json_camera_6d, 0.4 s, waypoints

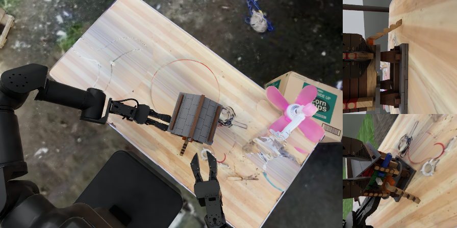R 116 158 760, 0 -63 78, -96 21 17, 34. L 7 51 892, 92 34 19, 31 -93 17, 12. Camera 985, 0 -18 -98
{"right": {"position": [0.116, 0.158, 0.760], "rotation": [0.271, 0.746, 0.609, -0.963, 0.211, 0.170], "gripper": 0.034}, "left": {"position": [0.007, 0.051, 0.892], "rotation": [-0.238, 0.093, 0.967, 0.313, -0.935, 0.167], "gripper": 0.012}}

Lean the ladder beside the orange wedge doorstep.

{"right": {"position": [0.119, 0.155, 0.755], "rotation": [0.276, 0.742, 0.611, -0.961, 0.212, 0.176], "gripper": 0.035}, "left": {"position": [0.008, 0.051, 0.892], "rotation": [-0.236, 0.094, 0.967, 0.326, -0.930, 0.170], "gripper": 0.038}}
